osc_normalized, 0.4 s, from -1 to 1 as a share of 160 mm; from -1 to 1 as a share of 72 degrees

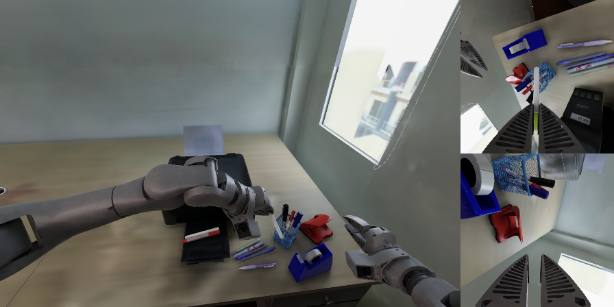R 459 -370 166, 92 -6 -38, 38 21 90, 24. L 475 -100 203, 44 -54 -72, 13 83 -54, 9. Base. Camera 46 28 675, 86 -1 -51, -1 -100 0

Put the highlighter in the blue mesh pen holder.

[0.000, 0.000, 0.000, 0.000, 0.000, 0.000, 0.60, 0.107, -0.429, 0.224, 0.184, -0.276, -0.405, 1.00, 0.000, 0.000, 0.000]
